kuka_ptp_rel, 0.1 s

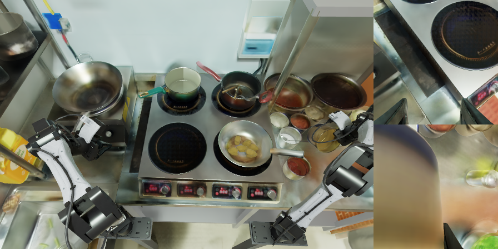R joints -42 116 99 -49 -10 -70, 382 -604 287, 42 -15 -90, 42 -84 34, 10. L joints 43 75 76 -81 44 74, 247 370 407, 57 -42 -71, -58 -81 1, 47. Camera -131 45 1083, 57 3 -82, 4 -100 -1

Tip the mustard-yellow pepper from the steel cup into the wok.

R: PTP_REL {A1 -0.20, A2 2.75, A3 2.44, A4 -1.43, A5 2.57, A6 -1.82}
R: GRIP(0.0)
L: GRIP(46.8)
